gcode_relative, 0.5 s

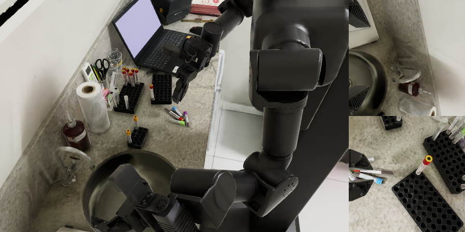R 292 -115 78, 23 14 -96, -41 -88 -23, 18. L 376 442 241, 76 -31 -58, -38 -92 -1, 103. Camera 145 741 932, 12 -66 -74, -98 -18 0

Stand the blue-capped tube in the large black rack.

T1 G91 G1 X-4.3 Y1.3 Z-2.5 A0.3 B17.6 C-9.9 S17.9
